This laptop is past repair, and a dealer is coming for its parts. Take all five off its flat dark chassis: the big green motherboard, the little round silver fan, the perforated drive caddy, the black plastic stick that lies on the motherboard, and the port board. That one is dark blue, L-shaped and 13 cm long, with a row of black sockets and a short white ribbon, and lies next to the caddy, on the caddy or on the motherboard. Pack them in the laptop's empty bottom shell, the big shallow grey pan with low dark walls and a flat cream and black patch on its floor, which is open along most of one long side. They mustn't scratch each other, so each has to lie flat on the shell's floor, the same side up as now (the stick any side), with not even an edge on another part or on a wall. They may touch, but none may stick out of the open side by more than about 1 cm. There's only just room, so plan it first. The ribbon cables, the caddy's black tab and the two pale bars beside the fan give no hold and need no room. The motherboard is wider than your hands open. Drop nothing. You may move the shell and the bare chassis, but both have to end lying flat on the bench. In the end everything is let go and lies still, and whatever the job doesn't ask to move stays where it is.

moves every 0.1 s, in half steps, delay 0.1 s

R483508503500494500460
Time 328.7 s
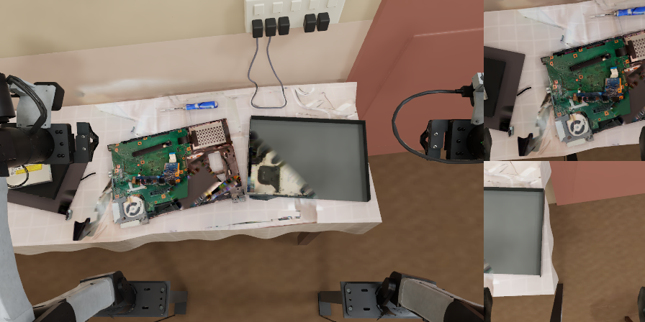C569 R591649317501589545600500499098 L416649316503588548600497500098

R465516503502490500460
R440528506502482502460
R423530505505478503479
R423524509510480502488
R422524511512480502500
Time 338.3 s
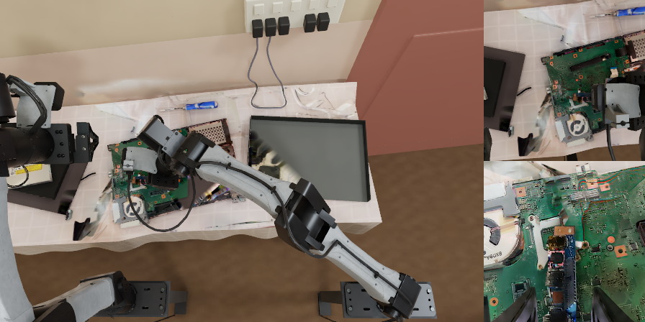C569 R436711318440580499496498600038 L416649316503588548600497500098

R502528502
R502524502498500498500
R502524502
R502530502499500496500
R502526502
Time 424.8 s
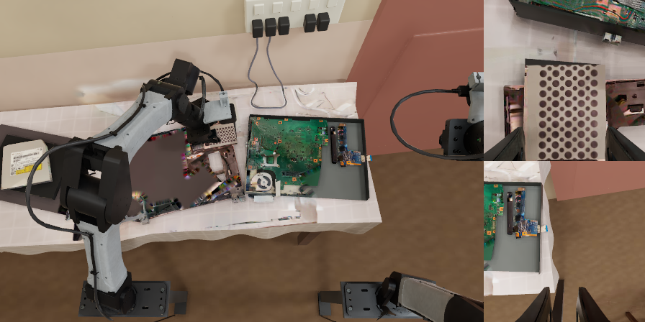C569 R591652318500591542600501498020 L478713352545589508520499402054

R499482494509500498500 L510496500498502489500
R499482494509500498500 L508498500498502489500
R499482494509500498500 L508498500498502489500
R499482494509500498500 L508498500498502491500
R499482494509500498500 L508498500498502491500
R501484496506500499500 L508498500498502491500
R500490498 L508496500500502492500
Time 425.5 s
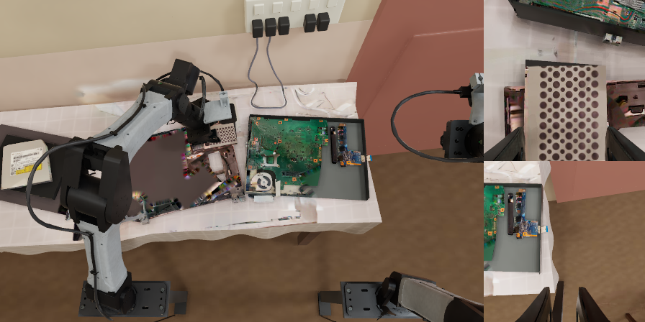C569 R591650317501590544600500498020 L478713352545589508520499402054

R502496502 L508494500500502490500
R499498504 L508494502500502492500
R499498504 L506496501500502492500
R499498504 L506496501499500494500
R499498504 L506496501499500494500
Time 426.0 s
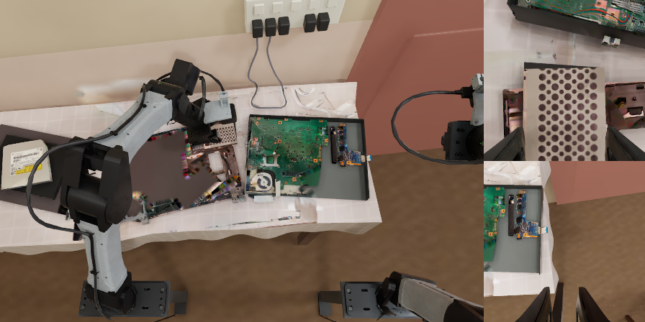C569 R591650317501590545600500498020 L479713352546588508519499402054

R499498504 L506496501499500494500
R499498504 L506496501499500494500
L506496501499500494500
L506496501499500494500
L504496501499500494500
L502498502
hold
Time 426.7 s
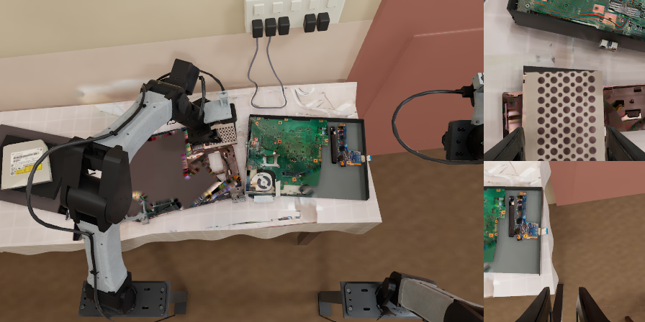C569 R591649317501589545600500498020 L479713352548587508519498402054

hold
hold
hold
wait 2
L500510500500500500532
L500520500500500500532
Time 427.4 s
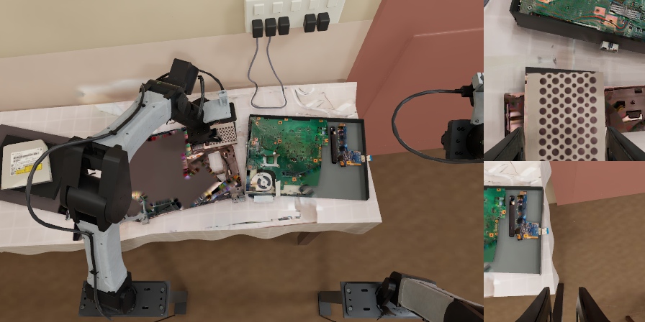C569 R591649317501589545600500498020 L479713352549587508519498402054

L500528498500500500518
L498530498
L500524500
L502514502
L502512502
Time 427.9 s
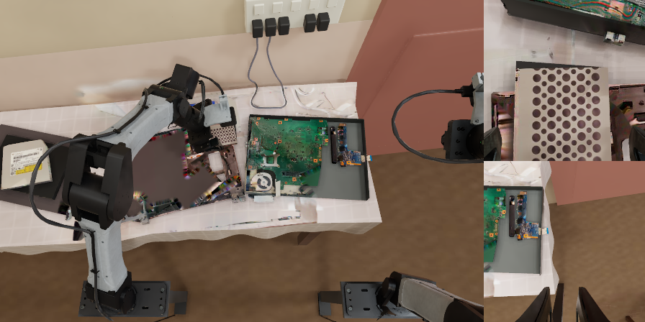C569 R591649317501589545600500498020 L479717351549587507519497402085

L500514502
L500520500
L500516500
L500510498
hold
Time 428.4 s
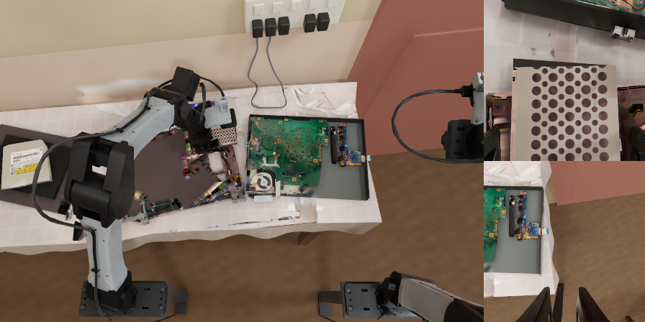C569 R591649317501589545600500498020 L479720352549587508519498402085

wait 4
L498502498
L499502496
L499502496
L499502496
L499502496498500502460
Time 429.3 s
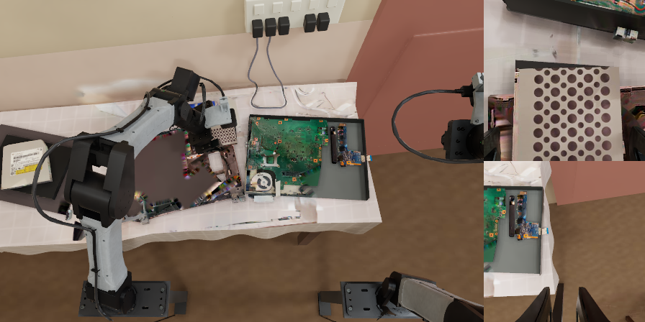C569 R591649317501589545600500498020 L479720352550586508519499402085

L499500496498500502460
L497500495498500502460
L499500496498500502460
L498500498500500502460
L498500498500500502460
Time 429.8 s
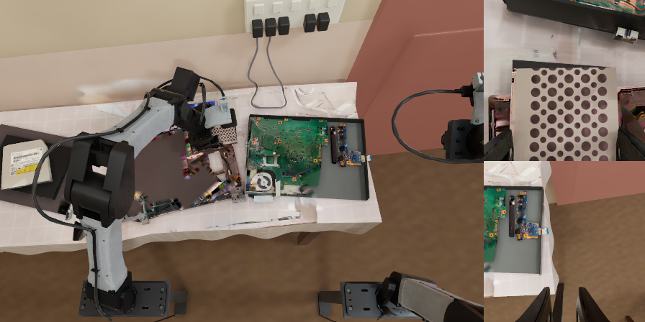C569 R591649317501589545600500498020 L479720352550586509519499402065

L499500496
L497500495
L497500495
L497500495
L497500495
L497500495
L497500495
L499500496
hold
L500480500504500501490
L499462504508500500490
L507422507517500495490
L514382511526500493490
L544382505528502492490
L568400496524504493490
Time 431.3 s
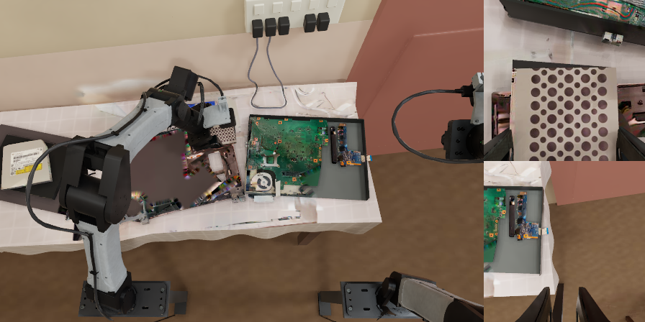C569 R591649317501589545600500498019 L479714351550586511519502402065

L588436481515506495490
L593466474509506498490
L588472477507502497490
L585472483507500497490
L562472498509498498490
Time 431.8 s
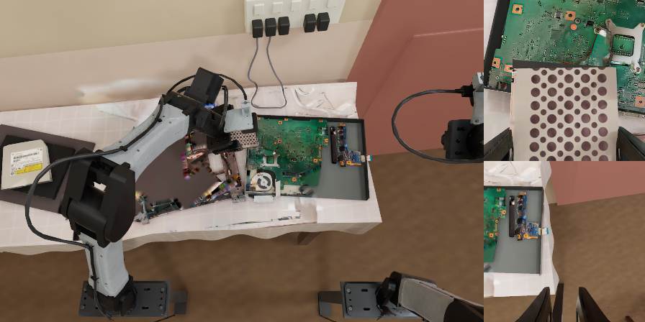C569 R591649317501589545600500498019 L495708344552585510512505401065

L566472499509498498490
L575470501509498496490
L589472496509500496490
L574478499507500495490
L574484497507500497490
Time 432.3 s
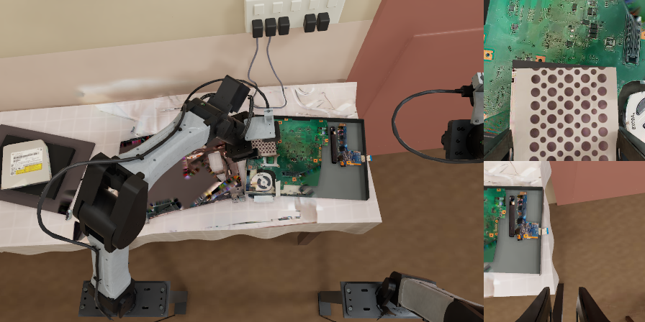C569 R591649317501589545600500498019 L507707338552585508508504400065

L576484497505498497490
L589482494505498497490
L573482495505498495490
L574484487505500497490
L576484489505500497490
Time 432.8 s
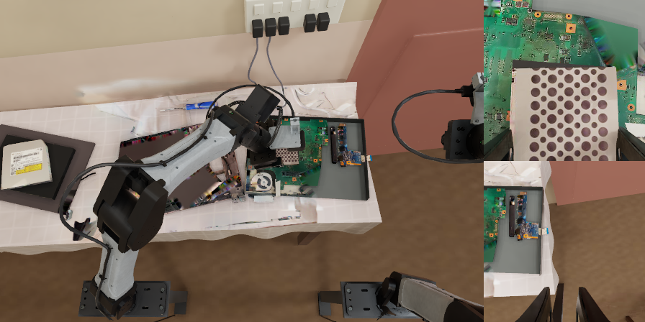C569 R591649317501589545600500498019 L521707332552585505504503400065

L590484490505500497490
L573484493
L573484484503500496490
L573486482500498498490
L587484483502500498490
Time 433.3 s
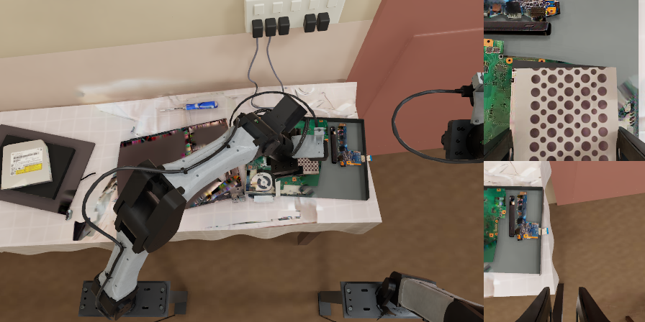C569 R591649317501589545600500498019 L532707327552585503501503400065

L570486488
L572488480502500498490
L572488478500500498490
L586488479500500498490
L567488483
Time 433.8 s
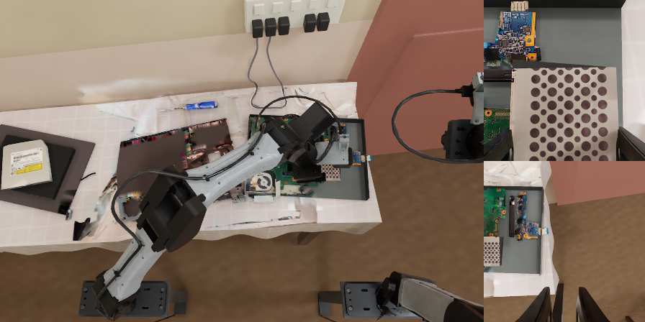C569 R591649317501589545600500498019 L547707323552585500498501400065

L559496480500500500490
L548502483
L551504490502498500490
L545506491
L539504488502498500490
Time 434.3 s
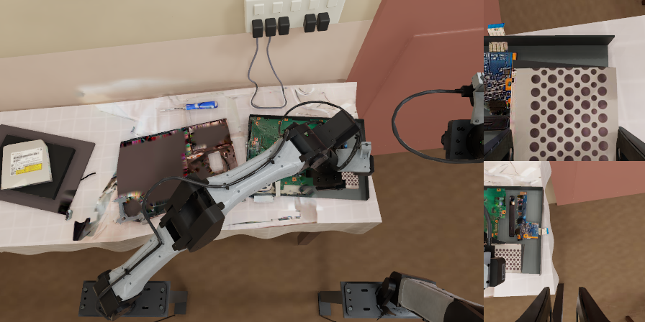C569 R591649317501589545600500498019 L557709319551586497496500400065

L528498492
L521498498
L515500505502498498490
L515504507
L515508507502498498490
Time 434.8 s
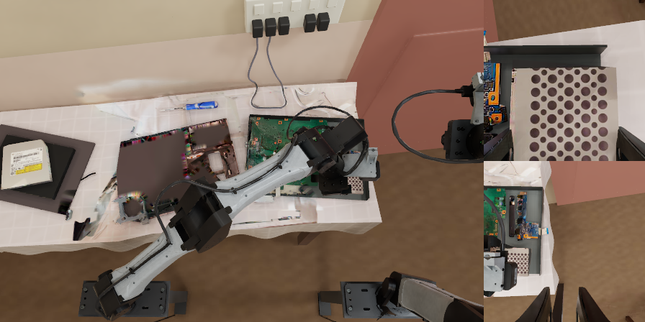C569 R591649317501589545600500498019 L560712316550587496495498400065

L513508507
L515504507
L515498507
L517492508505498495490
L517490508505498495490
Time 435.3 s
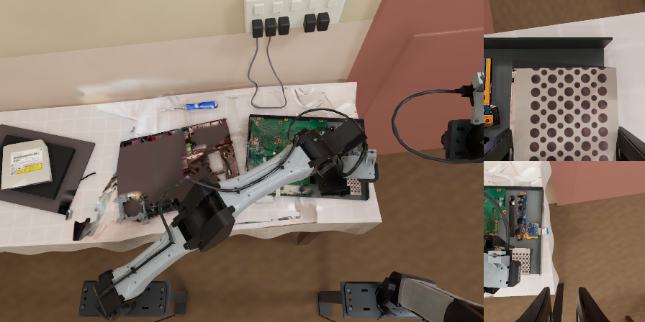C569 R591649317501589545600500498019 L559715316548587495495497400065

L517490508505498495490
L517490508505498495490
L517488508505498495490
L517488508505498495490
L515488507505498495490
L511492504
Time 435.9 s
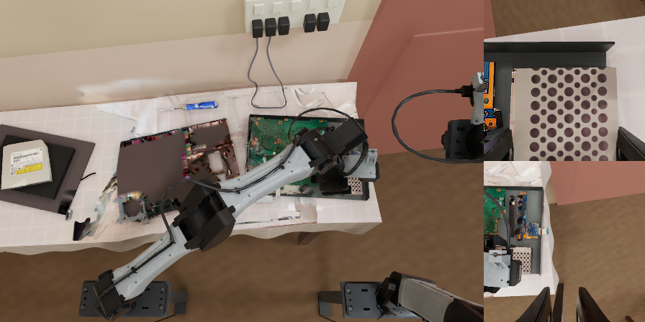C569 R591649317501589545600500498019 L560715317549587495495497400065

L509492504
L511492504
L509492504
L509492504
L511492504
L511492504
L511492504
L509492504
L509492504
L509492504
L511492504
L509492504
L509492504
L512492502
L512492502
L512492502
L512492502
L512492502
L510492502
L509492504
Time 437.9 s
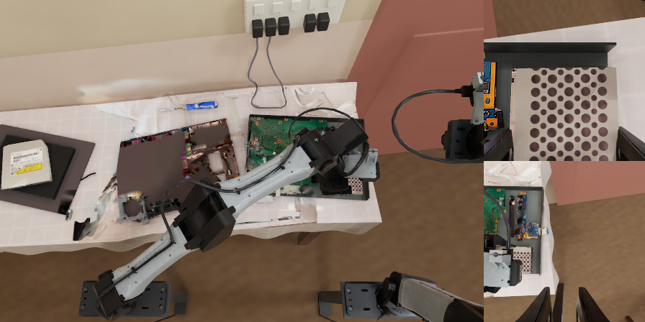C569 R591649317501589545600500498019 L560715317549587496496498400065

L507492504
L505494503
L505494503
L505500503
L505508503
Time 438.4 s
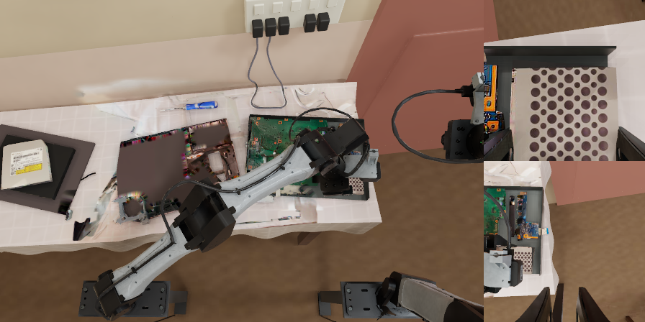C569 R591649317501589545600500498019 L561714317549587497496499400065

L505516503
L502524500
L502522500
L502520500
L504514501
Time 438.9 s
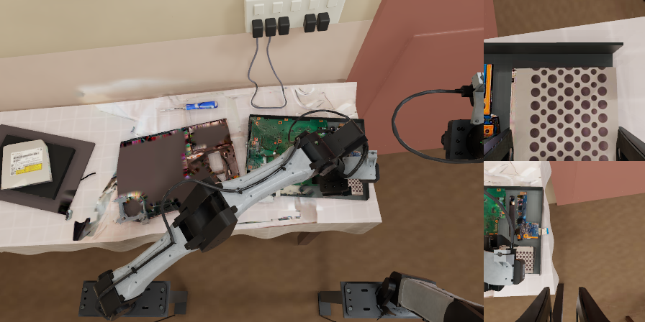C569 R591649317501589545600500498019 L561717317550587497496499400065

L504518501
L500524500
L502520500
L502520500
L502514498
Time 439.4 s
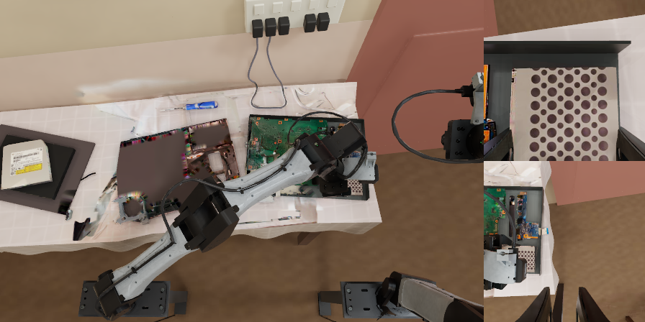C569 R591649317501589545600500498019 L562719317550586497496499400065

L502510500
L500510498
L498512498
L498512498
L498510498
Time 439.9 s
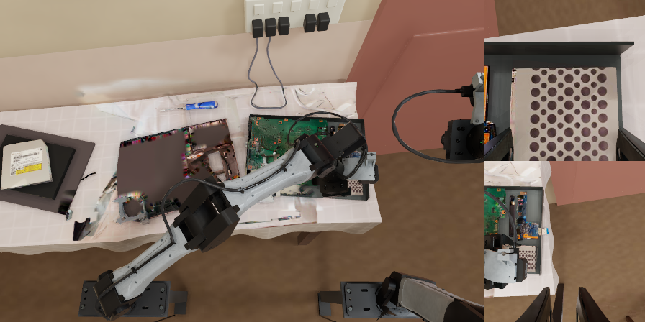C569 R591649317501589545600500498019 L562720317551586498496500400065

L500508498
L500506498
L500506498
L500506498
L500506498
L500506498
L500506498
L500506500
L498506500
L498506500
L498506500
L498506500
L498506500
L498506500
L498504500
L498504500
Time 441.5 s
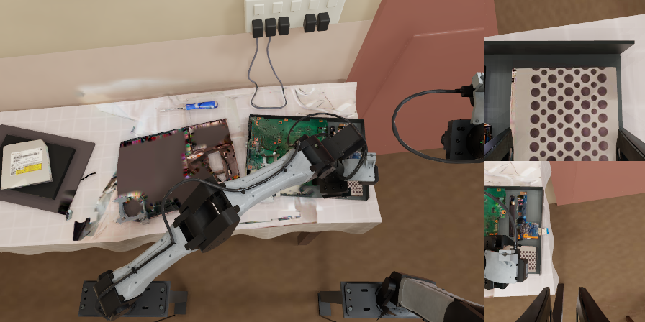C569 R591649317501589545600500498019 L562721317551586498496500400065

L498504500
hold
L498504500
L498504500500500502514
L498502500500500502507
L498500500500500502506
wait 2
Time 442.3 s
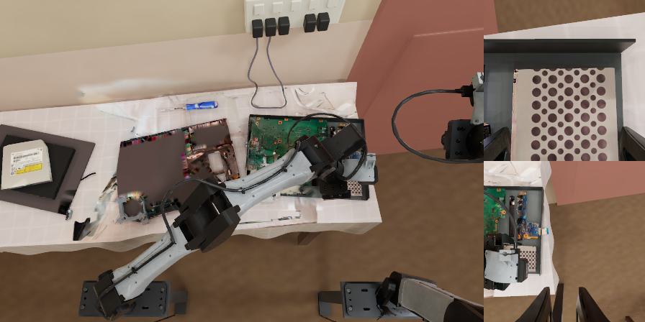C569 R591649317501589545600500498019 L562721317550586498496500400073

hold
L502480500500500498500
L504460503503500495500
L490424510506498489500
L474390517509496486500
L446386524509492487500
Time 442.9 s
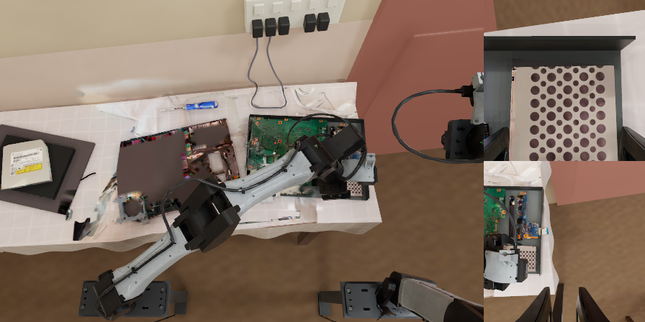C569 R591649317501589545600500498019 L561721316549587497496499400072

L435384536510490484500
L423402547509488486500
L442428543507492487500
L441446537506494491500
L437450526506496493500
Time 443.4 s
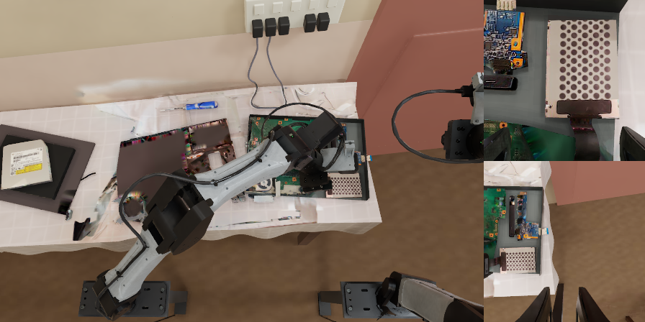C569 R591649317501589545600500498019 L547711321550587501504499400072

L420446522503496495500
L440436524506496491500
L441430531506496489500
L436436526506498489500
L420446522504496493500
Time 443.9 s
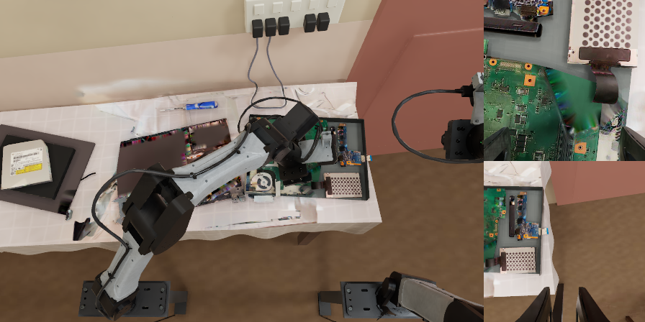C569 R591649317501589545600500498019 L534709324548588503509499400072

L437450520504498493500
L437446520504498491500
L432446515504498493500
L416446511501498494500
L434446513504498493500
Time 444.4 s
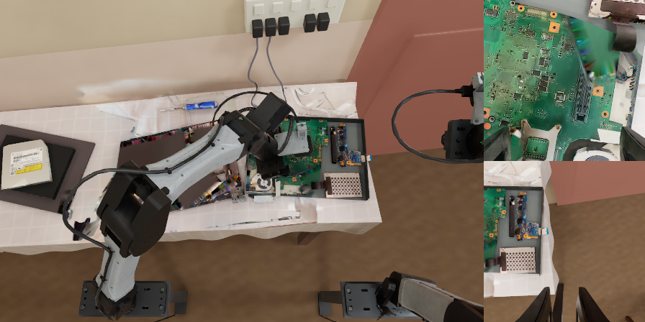C569 R591649317501589545600500498019 L520707328546589505515498401072

L431444506504500493500
L428444493503500495500
L417442489501500494500
L432444494501500494500
L430442494504498493500
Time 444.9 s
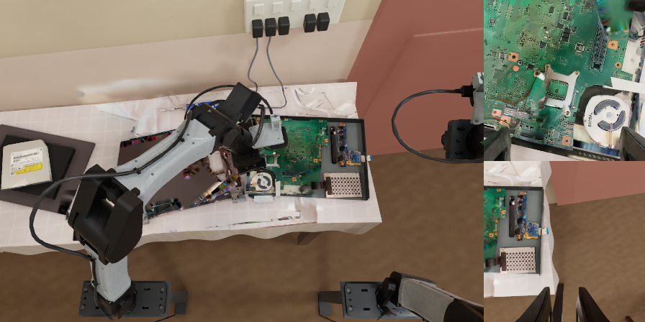C569 R591649317501589545600500498019 L506701331546589508520498402072

L427446487501500494500
L414446482501498494500
L431448488501500494500
L431450488501500494500
L430452484501500494500
